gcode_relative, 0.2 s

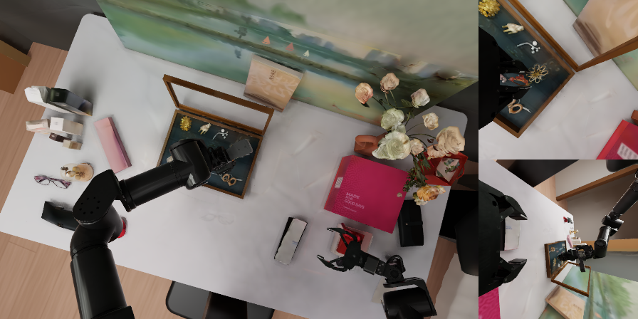R 301 -182 179, 0 92 -39, 100 -2 -7, 85. L 450 202 72, 23 -22 -95, -69 -72 -1, 27. Camera 393 138 1171, 6 3 -100, 36 -93 0

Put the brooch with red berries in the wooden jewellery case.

T1 G91 G1 X0.0 Y0.0 Z0.0 A0.0 B0.0 C0.0 S86.2
T2 G91 G1 X2.3 Y25.7 Z0.3 A-0.2 B0.1 C-0.1 S0.0
